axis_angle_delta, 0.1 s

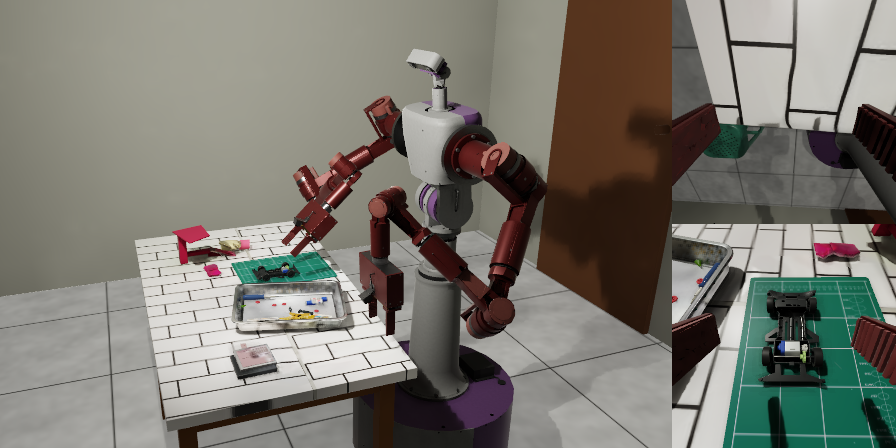R 456 -105 98, 73 0 -68, 0 -100 -1, 92. L 374 412 85, -3 2 -100, 2 -100 -2, 92. Camera 956 1676 847, -32 -88 -34, -94 34 0

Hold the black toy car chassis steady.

right position: 0.3 -0.5 -5.7; rotation: -0.54 0.70 -0.47 0.6
left position: 0.0 0.0 0.0; rotation: -0.69 -0.54 0.48 0.1
